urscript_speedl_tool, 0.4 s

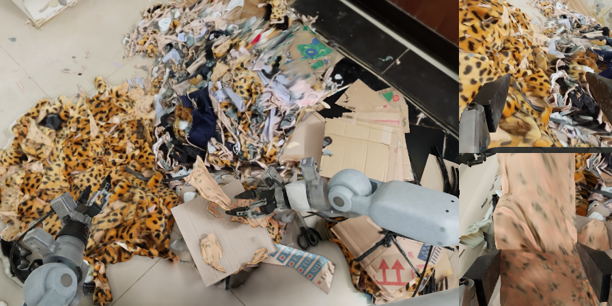R 9 983 257, -89 46 0, 32 61 72, 70. L -333 951 307, 8 45 89, 81 -54 21, 72. Camera 1181, 0 93 38, 100 0 0

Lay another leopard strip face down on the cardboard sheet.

speedl(in_tool([-0.073, 0.008, -0.024, -0.16, -0.22, -0.45]), a=5) # right
rq_move(118) # right
speedl(in_tool([0.054, -0.098, 0.026, 0.23, 0.03, 0.41]), a=5) # left
rq_move(72) # left
